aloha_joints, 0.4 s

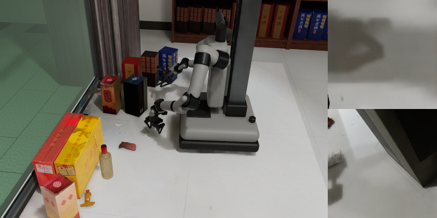R joints 40 37 34 -124 33 33 -52, 405 -295 183, 65 59 -47, 45 -80 -38, 90. L joints -22 36 -60 -92 -49 8 -64, 403 85 67, -5 -7 -100, -78 62 0, 82. Torso joints 45. Base. Camera 242 1757 1379, 5 -82 -56, -100 -6 0
[-0.385, 0.621, -1.050, -1.603, -0.847, 0.134, -1.111, 0.92, 0.704, 0.642, 0.587, -2.162, 0.578, 0.577, -0.901, 1.00, 0.045, 0.000, 0.000, 0.000]

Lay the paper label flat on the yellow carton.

[-0.385, 0.621, -1.050, -1.603, -0.847, 0.134, -1.111, 0.91, 0.704, 0.642, 0.587, -2.162, 0.578, 0.577, -0.901, 1.00, 0.045, 0.018, -0.009, -0.009]
